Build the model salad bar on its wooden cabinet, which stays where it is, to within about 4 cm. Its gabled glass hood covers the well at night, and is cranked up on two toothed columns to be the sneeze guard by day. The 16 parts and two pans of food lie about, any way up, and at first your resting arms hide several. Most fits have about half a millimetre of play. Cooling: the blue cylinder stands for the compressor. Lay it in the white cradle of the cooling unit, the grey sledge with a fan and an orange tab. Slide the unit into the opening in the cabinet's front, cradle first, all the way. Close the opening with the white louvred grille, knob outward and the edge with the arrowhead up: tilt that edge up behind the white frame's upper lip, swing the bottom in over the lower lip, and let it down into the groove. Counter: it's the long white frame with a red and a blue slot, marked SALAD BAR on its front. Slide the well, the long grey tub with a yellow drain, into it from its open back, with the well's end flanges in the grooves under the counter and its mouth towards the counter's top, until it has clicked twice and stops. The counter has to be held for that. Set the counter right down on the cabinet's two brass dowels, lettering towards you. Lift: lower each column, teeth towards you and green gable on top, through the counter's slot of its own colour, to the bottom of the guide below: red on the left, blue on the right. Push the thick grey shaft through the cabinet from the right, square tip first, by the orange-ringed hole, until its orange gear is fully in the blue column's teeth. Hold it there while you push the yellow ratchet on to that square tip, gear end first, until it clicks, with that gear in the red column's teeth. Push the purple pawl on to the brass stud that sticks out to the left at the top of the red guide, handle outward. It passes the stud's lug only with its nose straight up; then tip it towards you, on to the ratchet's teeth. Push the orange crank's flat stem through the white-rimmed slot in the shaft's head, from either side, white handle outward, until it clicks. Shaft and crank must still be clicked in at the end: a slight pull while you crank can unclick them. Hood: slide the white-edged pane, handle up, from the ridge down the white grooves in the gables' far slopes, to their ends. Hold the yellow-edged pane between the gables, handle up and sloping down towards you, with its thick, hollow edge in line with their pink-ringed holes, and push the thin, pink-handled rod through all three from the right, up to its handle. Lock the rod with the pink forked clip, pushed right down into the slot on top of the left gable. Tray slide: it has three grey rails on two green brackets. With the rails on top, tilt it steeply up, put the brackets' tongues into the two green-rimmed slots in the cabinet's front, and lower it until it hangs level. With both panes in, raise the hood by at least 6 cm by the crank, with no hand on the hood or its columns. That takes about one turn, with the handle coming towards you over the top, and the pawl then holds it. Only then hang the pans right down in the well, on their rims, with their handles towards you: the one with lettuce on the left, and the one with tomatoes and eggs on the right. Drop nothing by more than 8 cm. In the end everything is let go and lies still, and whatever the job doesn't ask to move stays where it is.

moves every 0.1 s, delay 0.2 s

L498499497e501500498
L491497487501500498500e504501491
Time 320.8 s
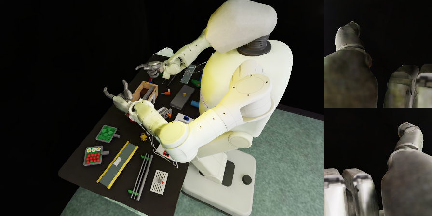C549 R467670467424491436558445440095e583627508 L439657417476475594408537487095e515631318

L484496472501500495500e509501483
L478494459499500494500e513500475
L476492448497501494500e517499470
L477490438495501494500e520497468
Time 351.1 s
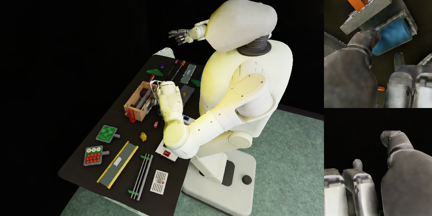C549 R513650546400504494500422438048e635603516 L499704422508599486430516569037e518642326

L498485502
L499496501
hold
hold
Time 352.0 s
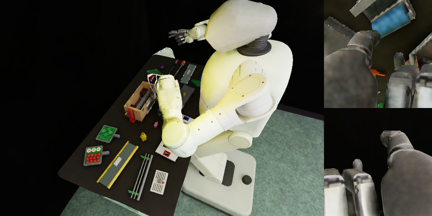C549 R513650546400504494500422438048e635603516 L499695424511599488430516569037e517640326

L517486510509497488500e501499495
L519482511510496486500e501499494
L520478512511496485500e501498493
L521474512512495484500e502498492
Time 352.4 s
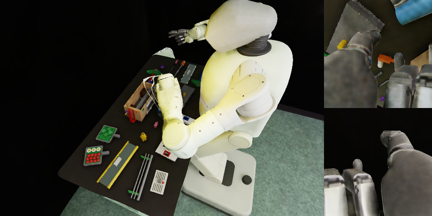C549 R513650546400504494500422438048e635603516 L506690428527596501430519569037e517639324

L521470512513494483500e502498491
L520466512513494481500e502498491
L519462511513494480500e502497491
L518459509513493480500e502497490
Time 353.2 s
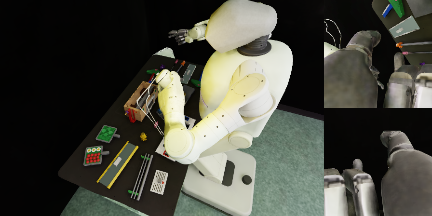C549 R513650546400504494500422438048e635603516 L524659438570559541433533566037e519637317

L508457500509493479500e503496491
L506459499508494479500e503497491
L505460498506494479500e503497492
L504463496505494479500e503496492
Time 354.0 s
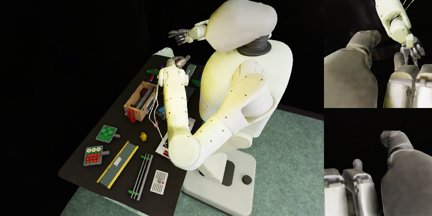C549 R513650546400504494500422438048e635603516 L530624437578498562450557565037e521634310

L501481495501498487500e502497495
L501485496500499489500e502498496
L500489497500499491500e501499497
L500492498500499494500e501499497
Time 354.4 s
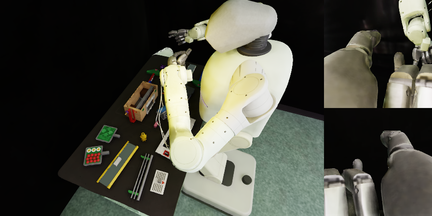C549 R513650546400504494500422438048e635603516 L531615435574480565460565565037e522633308

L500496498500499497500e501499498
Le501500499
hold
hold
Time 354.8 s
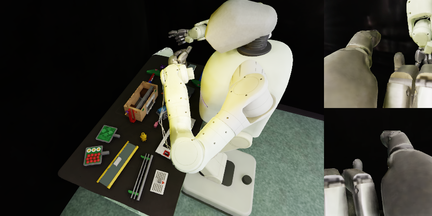C549 R513650546400504494500422438048e635603516 L531612434571475565465568565037e522633307

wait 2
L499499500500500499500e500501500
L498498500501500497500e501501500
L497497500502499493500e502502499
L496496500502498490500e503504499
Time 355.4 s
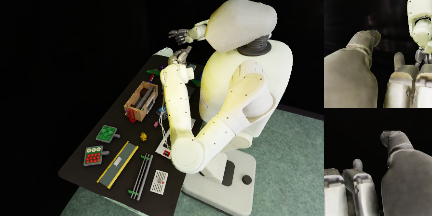C549 R513650546400504494500422438048e635603516 L530612434571473565466568565037e523633307

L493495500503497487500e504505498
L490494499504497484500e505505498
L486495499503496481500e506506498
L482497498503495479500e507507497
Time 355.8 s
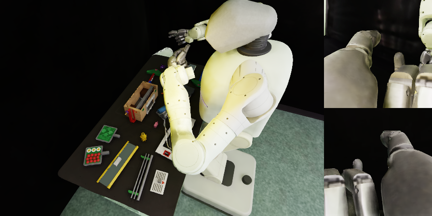C549 R513650546400504494500422438048e635603516 L528610434563459566475570567037e524635306

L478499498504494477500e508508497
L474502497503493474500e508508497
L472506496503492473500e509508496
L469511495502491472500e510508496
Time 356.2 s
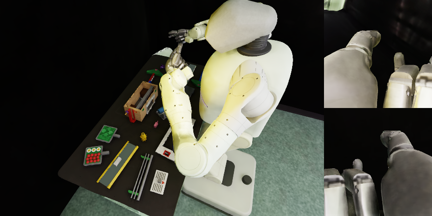C549 R513650546400504494500422438048e635603516 L520609433540438567494572570037e527638305

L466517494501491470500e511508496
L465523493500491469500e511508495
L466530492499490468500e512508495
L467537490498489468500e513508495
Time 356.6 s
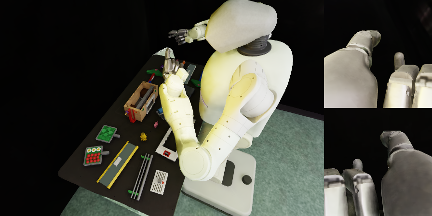C549 R513650546400504494500422438048e635603516 L506614431500427568516567572037e532641303

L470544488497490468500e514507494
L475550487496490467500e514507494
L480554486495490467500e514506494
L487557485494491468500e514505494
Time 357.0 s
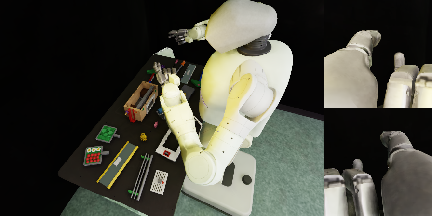C549 R513650546400504494500422438048e635603516 L493631427456440567536556574037e537644301

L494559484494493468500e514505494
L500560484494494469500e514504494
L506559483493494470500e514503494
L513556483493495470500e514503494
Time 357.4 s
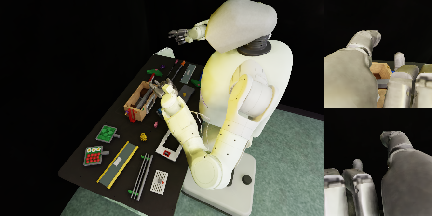C549 R513650546400504494500422438048e635603516 L488655420426475563551541576037e543647298

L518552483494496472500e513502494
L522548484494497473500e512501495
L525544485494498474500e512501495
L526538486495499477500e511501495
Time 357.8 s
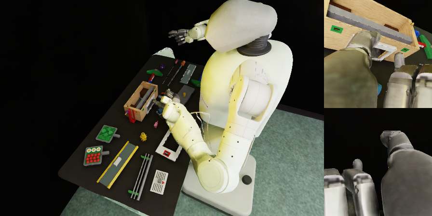C549 R513650546400504494500422438048e635603516 L495679413420515558560523577037e549648296

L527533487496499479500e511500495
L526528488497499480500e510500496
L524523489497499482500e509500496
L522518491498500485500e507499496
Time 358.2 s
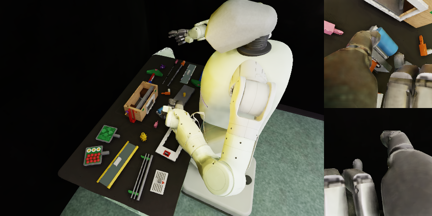C549 R513650546400504494500422438048e635603516 L506694408430546555564506577037e553648294

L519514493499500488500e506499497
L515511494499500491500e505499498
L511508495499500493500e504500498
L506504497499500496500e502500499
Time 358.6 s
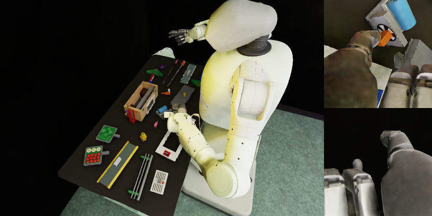C549 R513650546400504494500422438048e635603516 L515701404441560554564494577037e556648293

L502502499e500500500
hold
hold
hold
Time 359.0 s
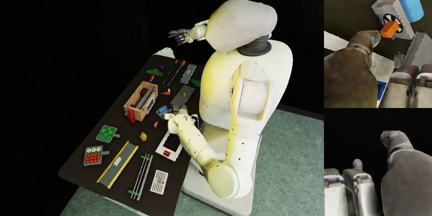C549 R513650546400504494500422438048e635603516 L517703403444564553563492577037e557648293

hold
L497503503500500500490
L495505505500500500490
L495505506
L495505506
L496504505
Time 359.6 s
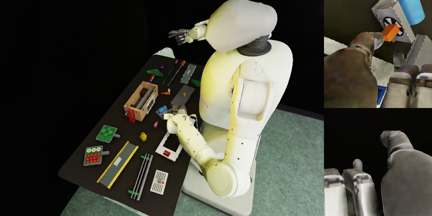C549 R513650546400504494500422438048e635603516 L516704404444564553563492577028e557650294

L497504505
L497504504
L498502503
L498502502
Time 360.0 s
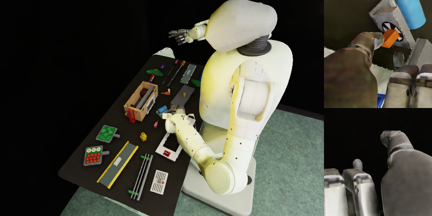C549 R513650546400504494500422438048e635603516 L514706406444564553563492577028e556652297

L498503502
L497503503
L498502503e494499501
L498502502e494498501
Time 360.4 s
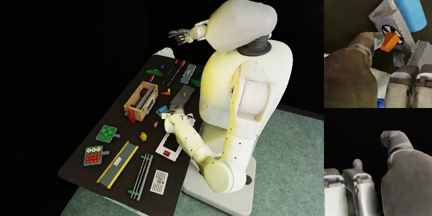C549 R513650546400504494500422438048e635603516 L513707407444564553563492577028e556653298

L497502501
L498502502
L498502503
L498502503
